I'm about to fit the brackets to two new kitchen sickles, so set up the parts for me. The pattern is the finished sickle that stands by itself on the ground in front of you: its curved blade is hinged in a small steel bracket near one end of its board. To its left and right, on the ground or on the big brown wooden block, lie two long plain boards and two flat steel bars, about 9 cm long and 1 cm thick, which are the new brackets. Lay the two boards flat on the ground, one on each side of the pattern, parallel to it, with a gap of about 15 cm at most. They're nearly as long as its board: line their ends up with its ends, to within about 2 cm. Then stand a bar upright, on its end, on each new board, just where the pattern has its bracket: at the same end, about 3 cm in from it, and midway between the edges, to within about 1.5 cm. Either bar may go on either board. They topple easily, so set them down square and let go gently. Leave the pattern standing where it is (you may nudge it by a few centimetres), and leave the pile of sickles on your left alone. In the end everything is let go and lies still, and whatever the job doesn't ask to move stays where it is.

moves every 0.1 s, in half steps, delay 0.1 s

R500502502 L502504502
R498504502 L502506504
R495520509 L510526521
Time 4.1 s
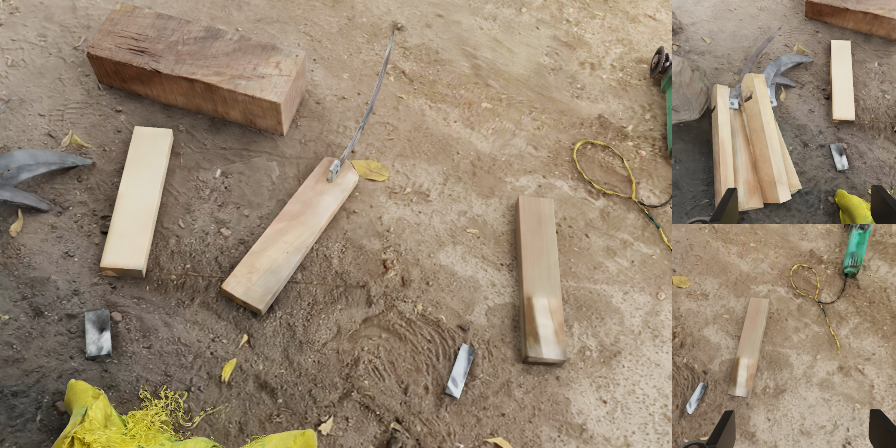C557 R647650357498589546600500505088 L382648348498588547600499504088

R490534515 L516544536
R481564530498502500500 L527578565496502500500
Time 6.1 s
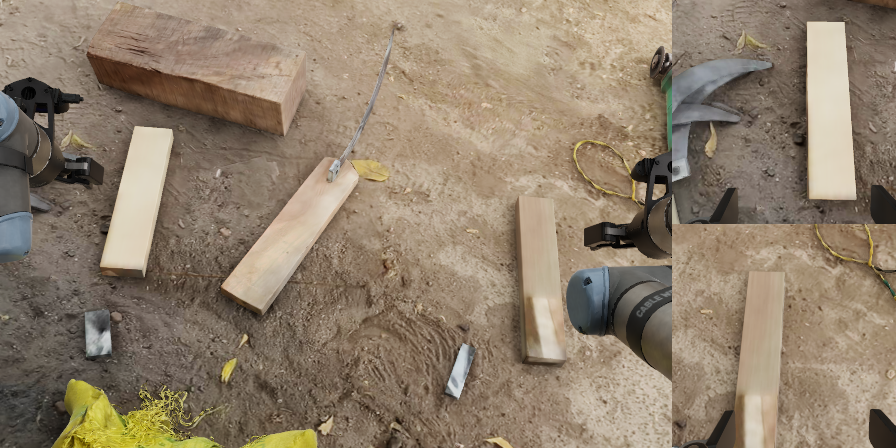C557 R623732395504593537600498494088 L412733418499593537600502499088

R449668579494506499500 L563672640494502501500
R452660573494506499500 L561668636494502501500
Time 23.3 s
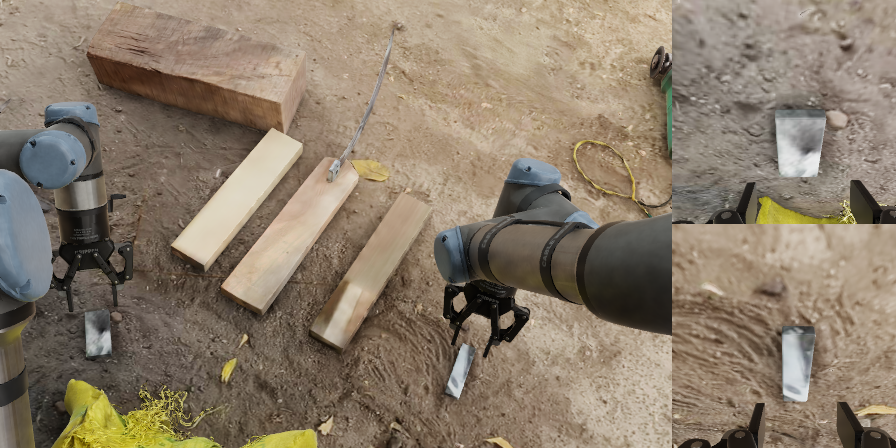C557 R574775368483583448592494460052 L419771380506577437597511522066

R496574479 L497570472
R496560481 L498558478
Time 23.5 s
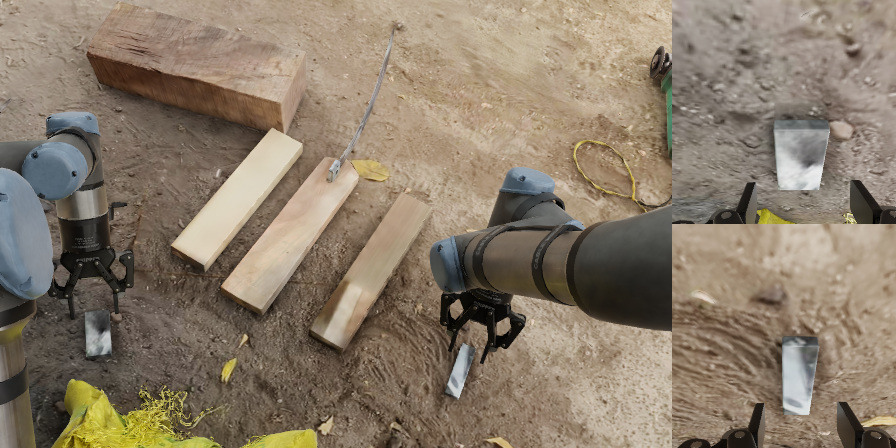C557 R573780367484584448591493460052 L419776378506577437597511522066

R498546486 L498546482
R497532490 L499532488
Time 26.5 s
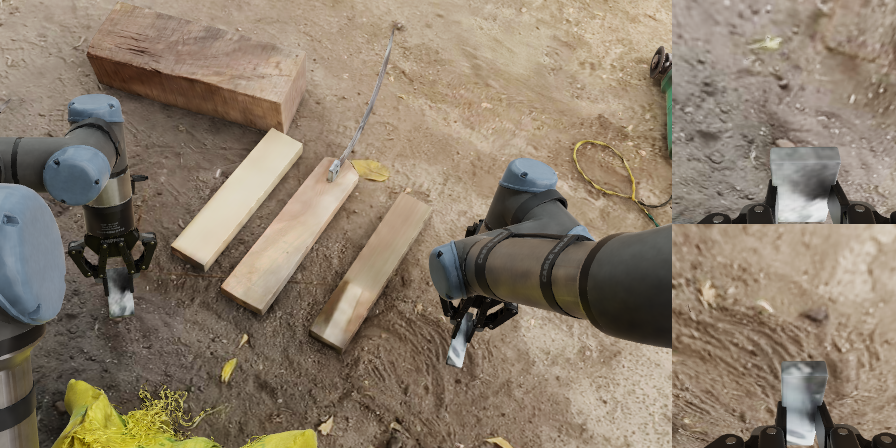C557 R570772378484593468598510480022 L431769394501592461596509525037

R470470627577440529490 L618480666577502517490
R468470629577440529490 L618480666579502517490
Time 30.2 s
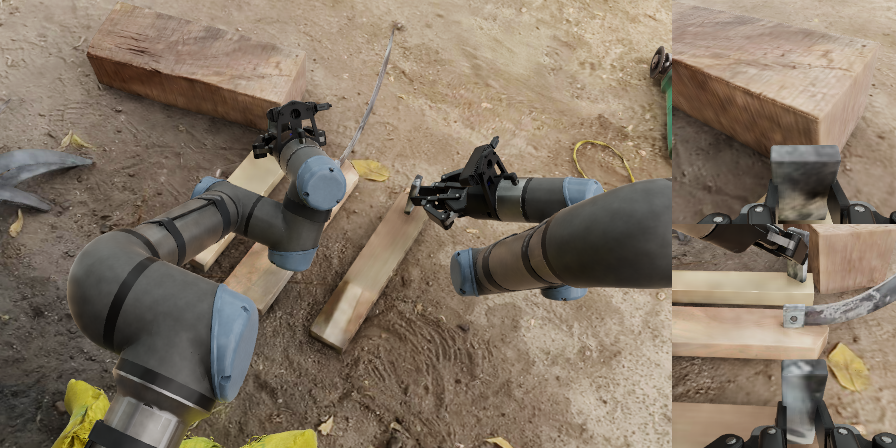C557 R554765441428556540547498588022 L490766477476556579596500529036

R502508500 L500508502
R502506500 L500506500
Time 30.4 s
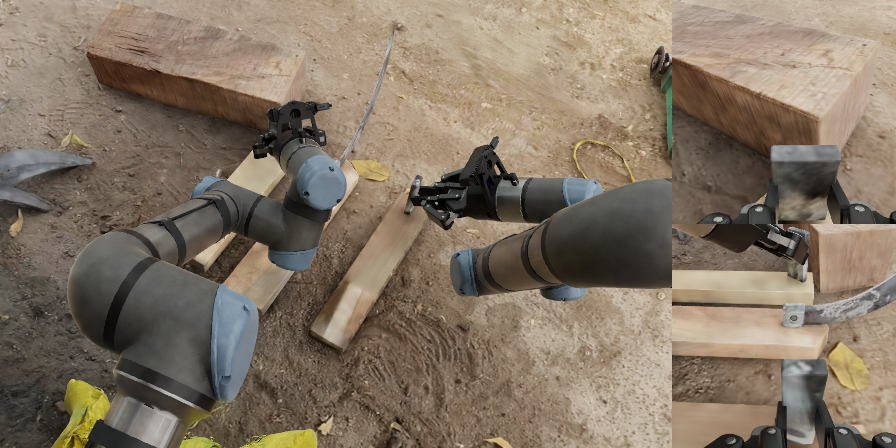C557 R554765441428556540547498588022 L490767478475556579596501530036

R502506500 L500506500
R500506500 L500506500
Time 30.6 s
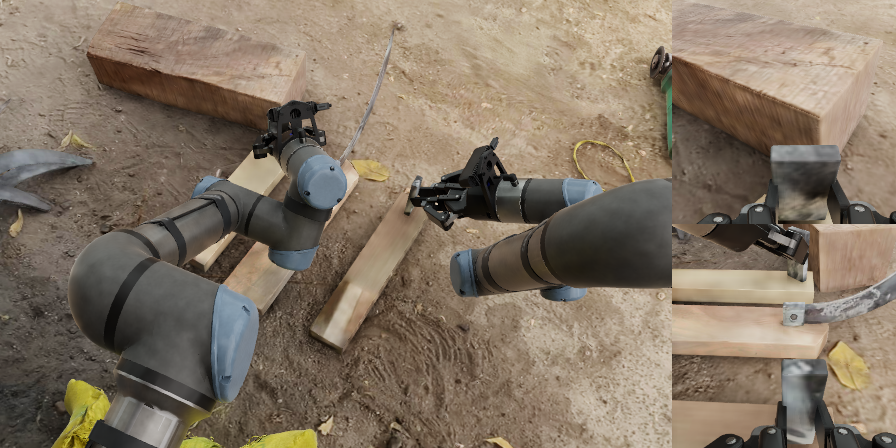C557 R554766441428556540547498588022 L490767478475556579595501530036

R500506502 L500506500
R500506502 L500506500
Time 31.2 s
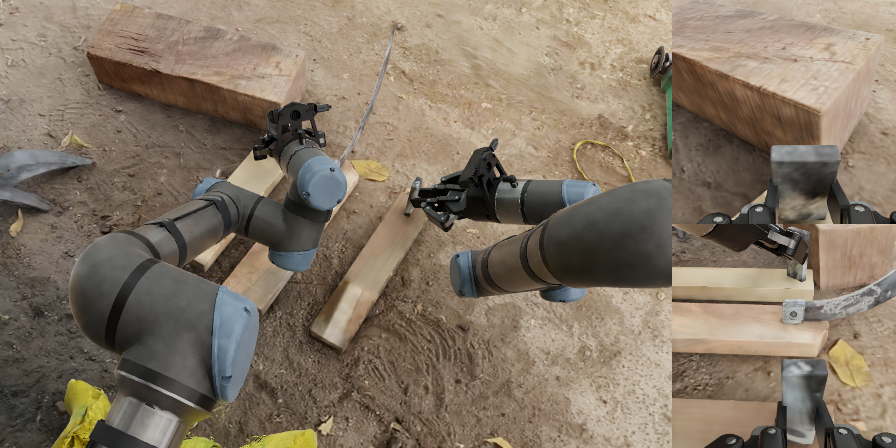C557 R554767441428556540547498588022 L490768478475556579595501530036

hold
hold
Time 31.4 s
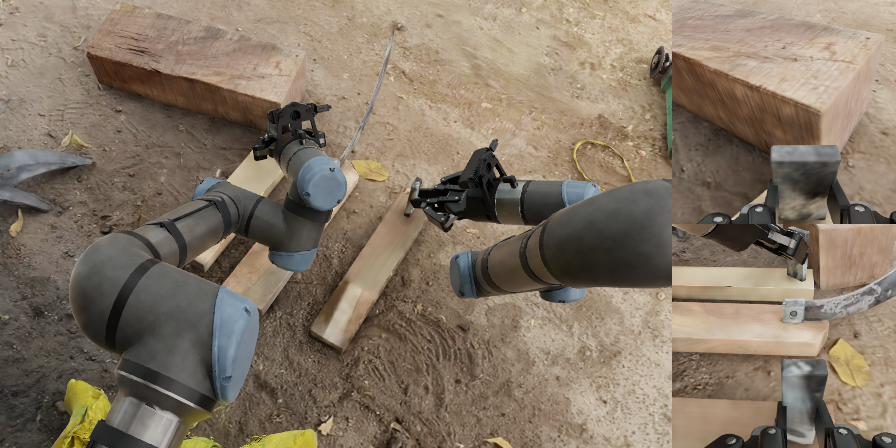C557 R554767441428556540547498588022 L490768478475556579595501530036

hold
hold
R500498500500502500534 L500500500500500500533
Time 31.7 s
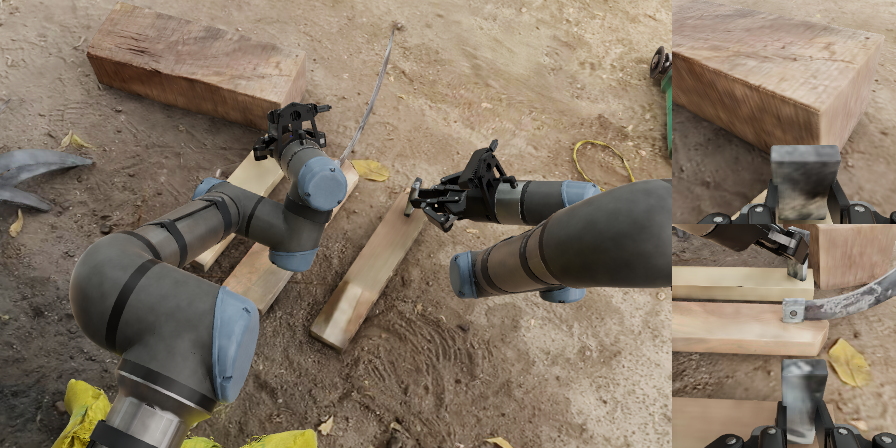C557 R554767441428556540547498588022 L490768478475556579595501530036

R500498500500502500534 L500498500500500500533
R500498500500502500534 L498498500500500500533
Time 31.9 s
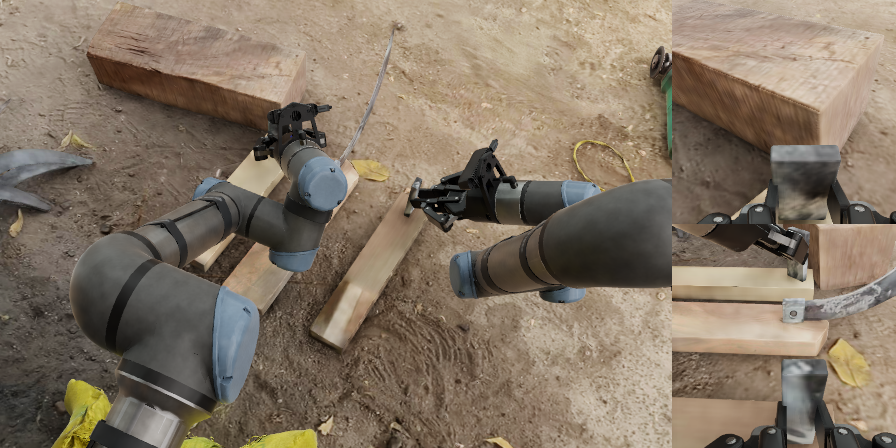C557 R554767441428556540547498588022 L490768478475556579595501530036

R500498500500500500534 L498498500500500500533
R498498500500500500531 L500498500500500500530
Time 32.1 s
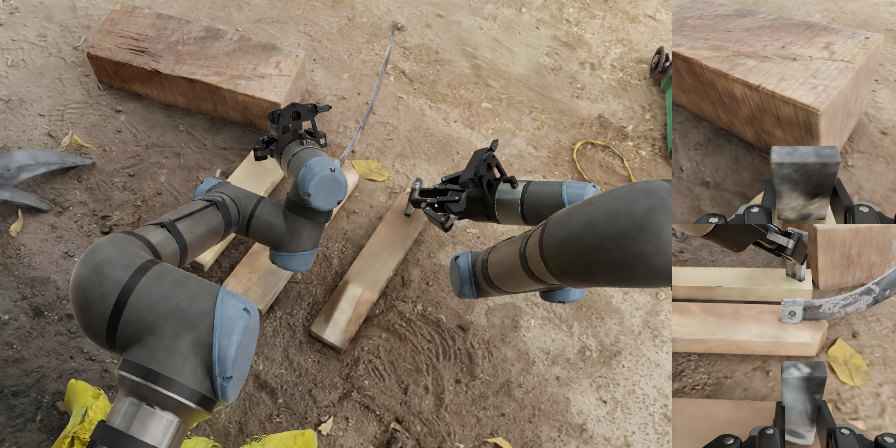C557 R555767441428556540548498588033 L490768478475556579595501530048

R498498500500500500514 L500496500500500500514
R498496500 L500494500
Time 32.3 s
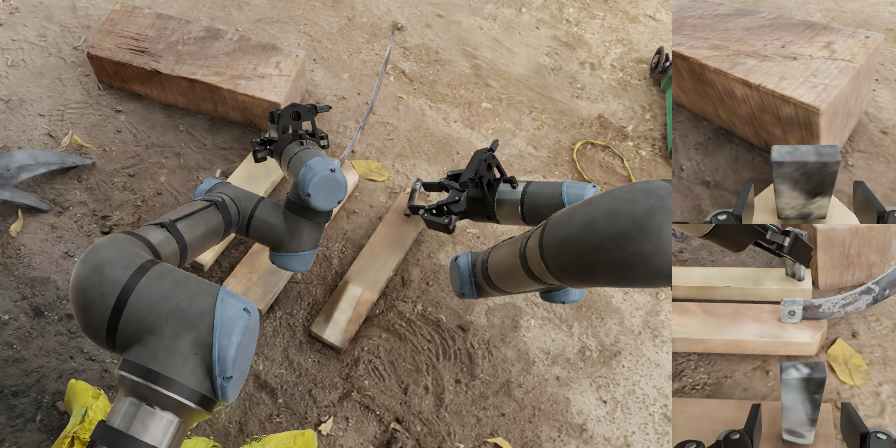C557 R555767441428556541548498588056 L490769478475556579595501530069

R500494498 L500492498
R506482497 L503480494
R511472493 L503470488
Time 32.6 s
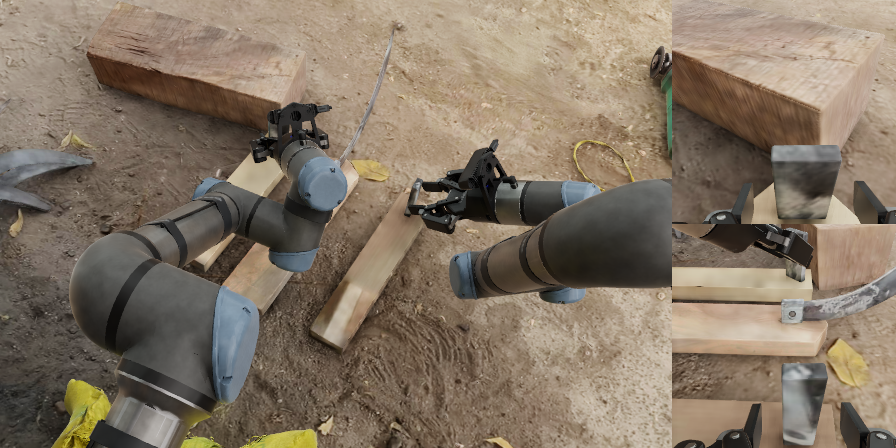C557 R554766441428556541548498588056 L490768477475557579595501530070

R521454488 L509452477
R530438483 L511436469
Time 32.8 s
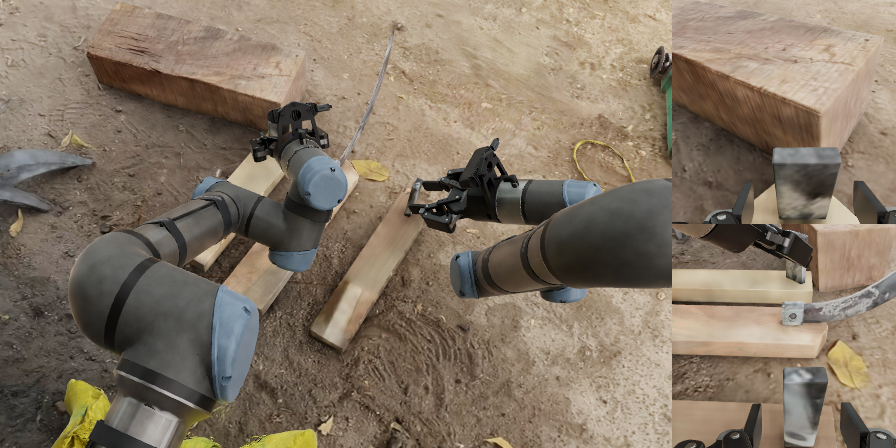C557 R555764440428556540548498588056 L490766477475557579595501530070

R536422480498500496500 L514418463496500498500
R539408478497500492500 L514404461492500495500
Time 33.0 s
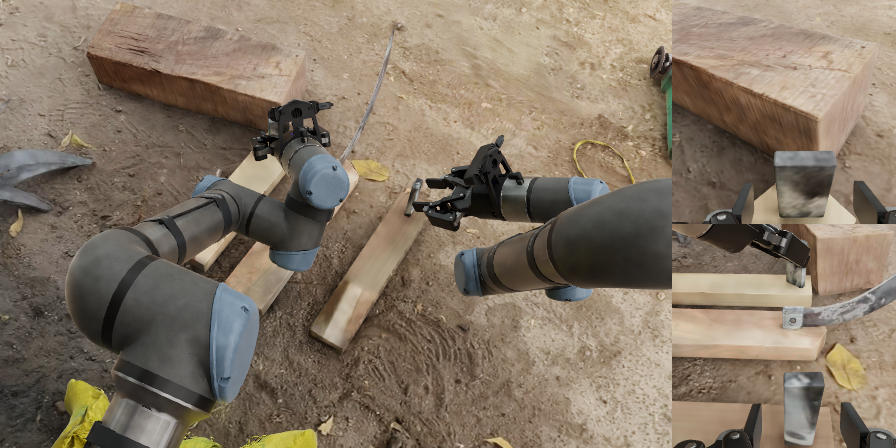C557 R557760439428556540548498588056 L491762475475557579595501530070

R534394482488500479500 L512390465477500491500
R532382483481500468500 L511378469465500488500
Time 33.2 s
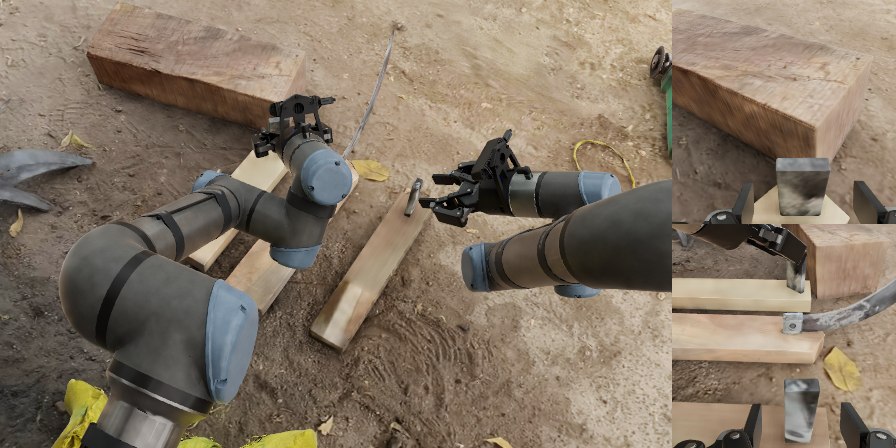C557 R559755438429558540548498588056 L491757472475558577595500530070

R523386489478500459500 L509382477457500485500
R515392490477500457500 L504390484453500485500
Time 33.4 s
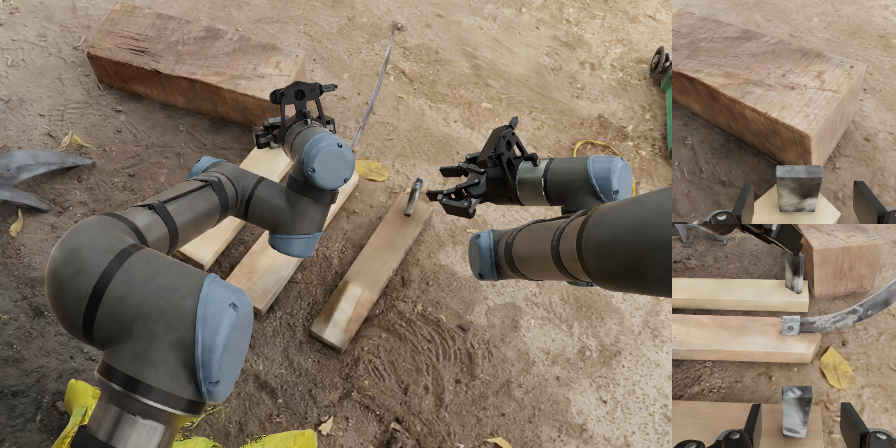C557 R561747437434565538548498588056 L492749471477565573595500530070

R509418491482500466500 L501416488463500488500
R507442493487500474500 L501438492473500491500
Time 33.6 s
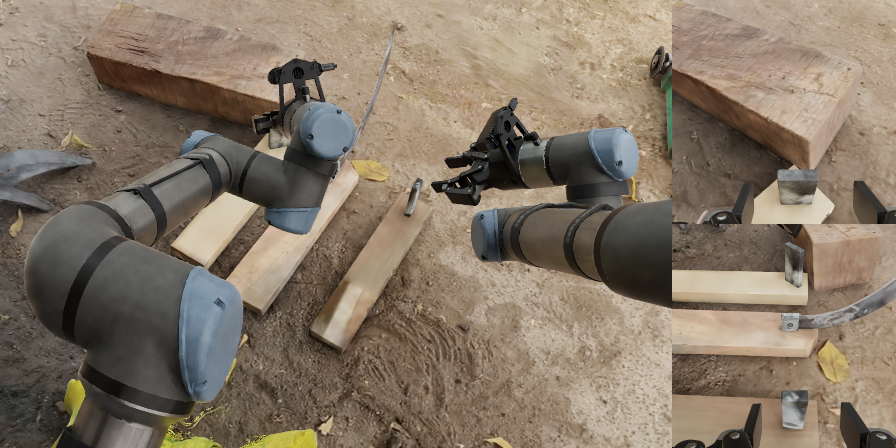C557 R561742437440572534548498588056 L493743470479572566595500530070

R504464496492498483500 L500460496483500494500
R502480498495498491500 L500476498490500497500
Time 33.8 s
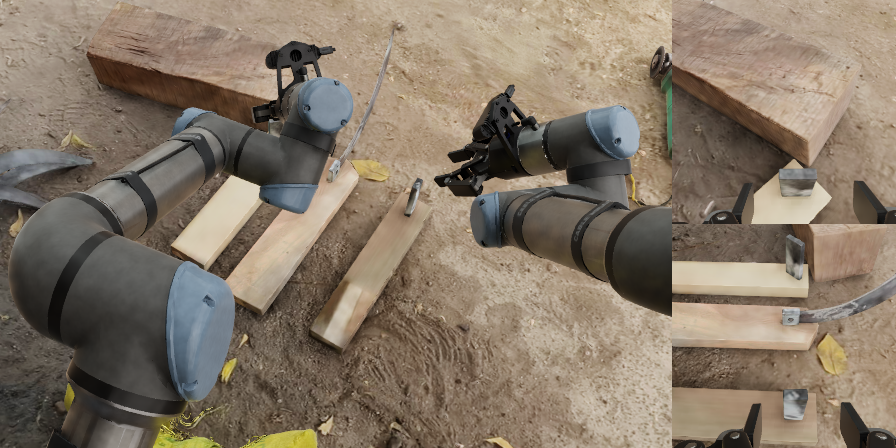C557 R562738436443576532548498588056 L493740469480576562595500530070

R502490500 L500486500
R500494502 L500492502
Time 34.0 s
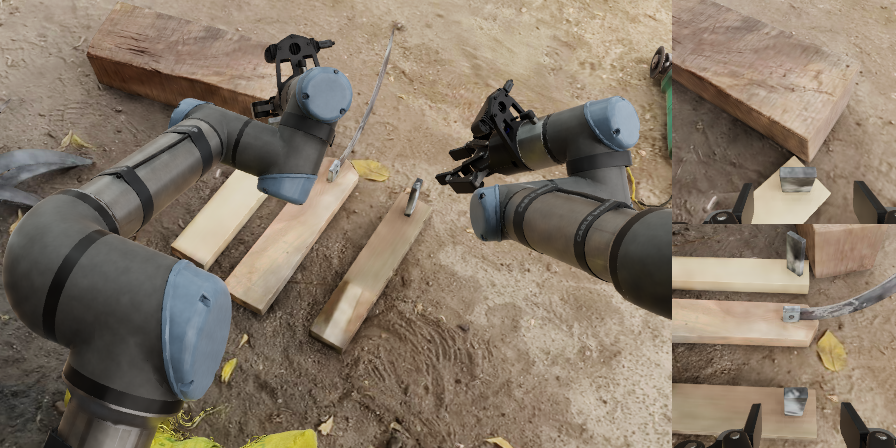C557 R562737436444577531547498588056 L493739469481577560595500530070

L500494502
L500496502
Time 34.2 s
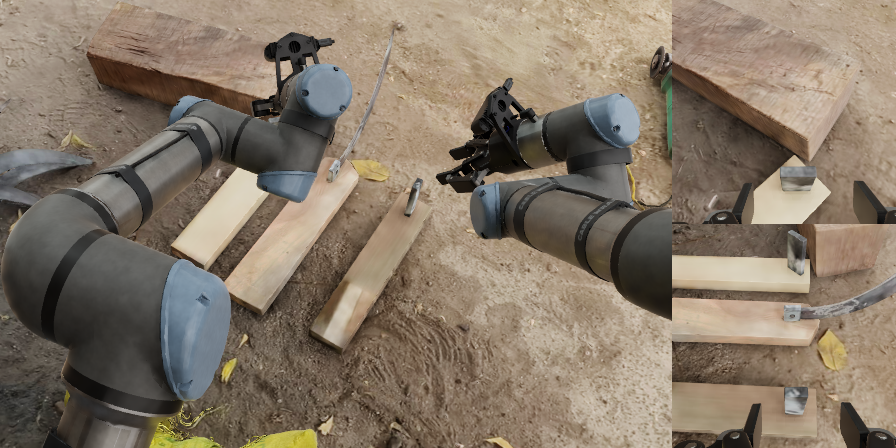C557 R562737436445577531547498588056 L493739469481578560595501530070

L500496502
hold
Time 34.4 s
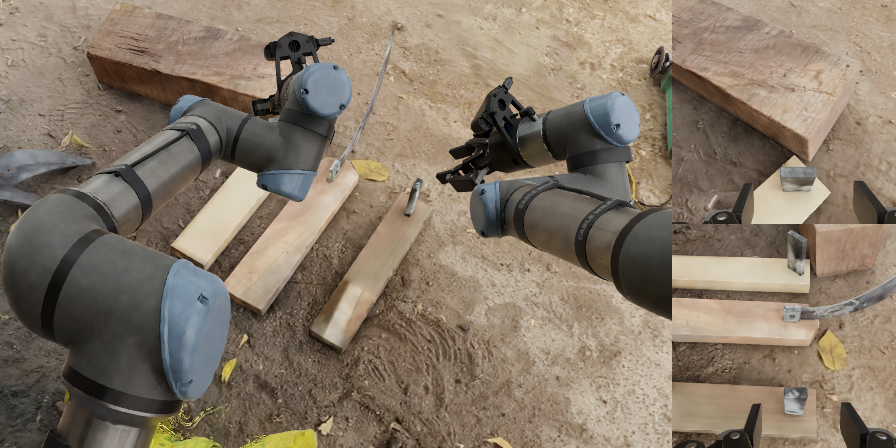C557 R562737436445577531547498588056 L493739469481578560595500530070

hold
hold
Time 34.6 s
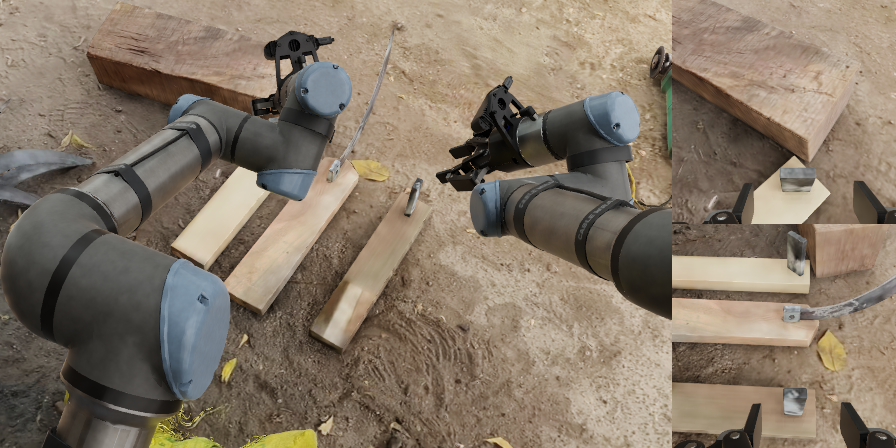C557 R562737436445577531547498588056 L493738469481578560595500530070

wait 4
R500504498
R500504498
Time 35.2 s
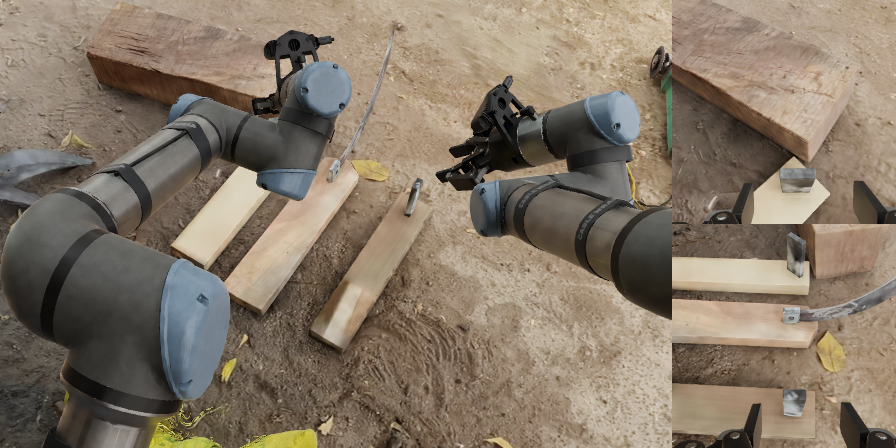C557 R562737437444577531547498588056 L493738470481578560595500530070

R502504498
hold
hold
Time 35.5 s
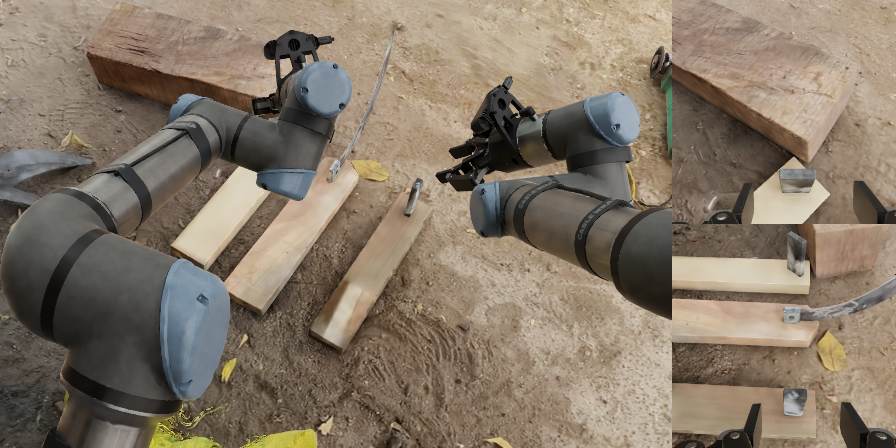C557 R562737436444577531547498588056 L493738470481578560595500530070

hold
hold
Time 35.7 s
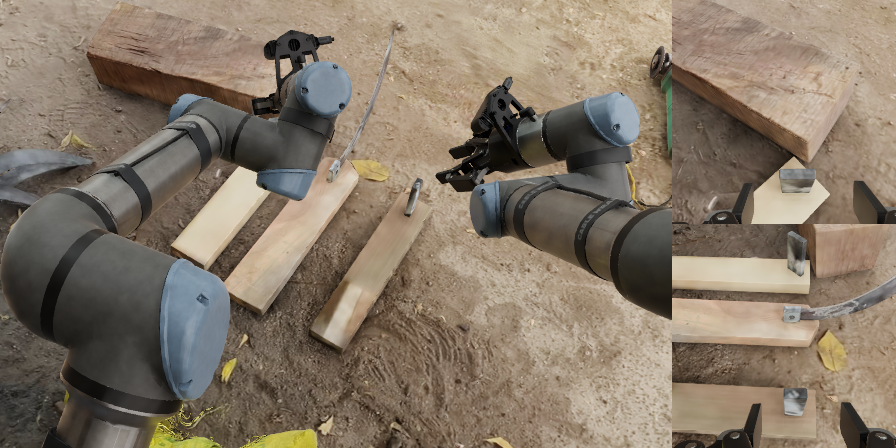C557 R562737436444577531547498588056 L493738470481578560595500530070

hold
hold
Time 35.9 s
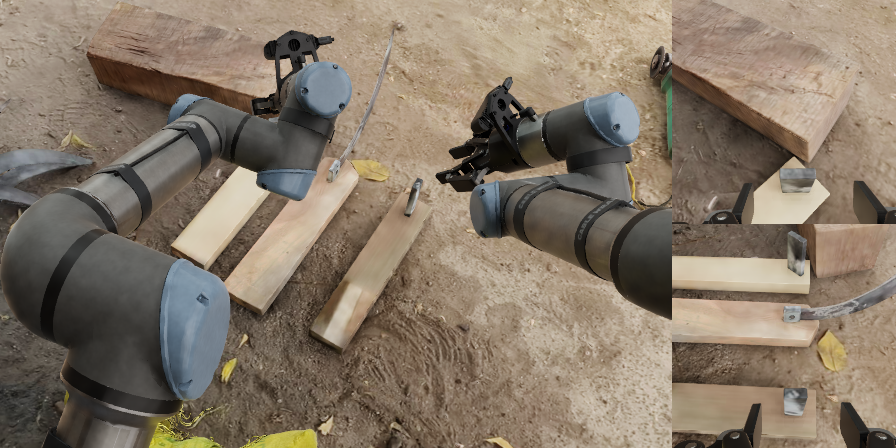C557 R562737436444577531547498588056 L493738469481578560595500530070

done
